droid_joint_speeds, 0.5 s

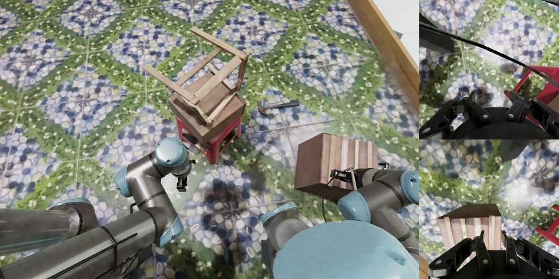R joints 27 -103 150 -147 -79 -47, 305 -507 319, 25 -6 -97, 26 96 1, 46. L joints 33 -88 139 -141 -90 33, 309 87 283, 0 0 -100, 100 0 0, 88. Camera 165 -26 1056, 36 2 -93, 3 -100 -1

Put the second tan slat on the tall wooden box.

[-0.26, -0.46, -0.02, 0.53, 0.05, -0.27, 0.00, 0.00, 0.00, 0.00, 0.00, 0.00, 0.00, 0.01]
